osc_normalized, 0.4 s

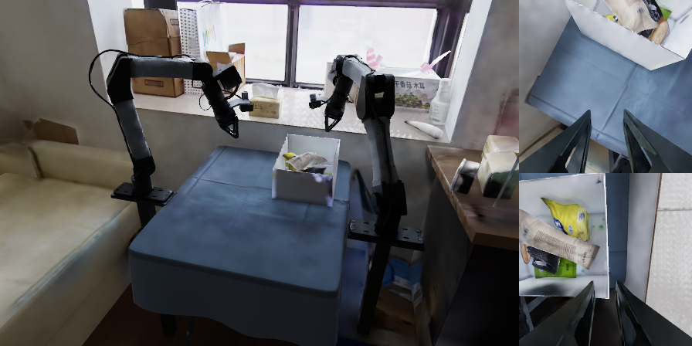R 382 -181 164, -4 23 -97, 100 -1 -5, 31. L 196 130 185, 20 -35 -92, -87 -49 0, 45. Camera -879 -256 671, 84 23 -50, 26 -96 0

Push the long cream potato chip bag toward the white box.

[-0.001, -0.002, -0.004, -0.002, 0.013, 0.006, 0.35, 0.000, 0.000, 0.000, 0.000, 0.000, 0.000, 0.09]
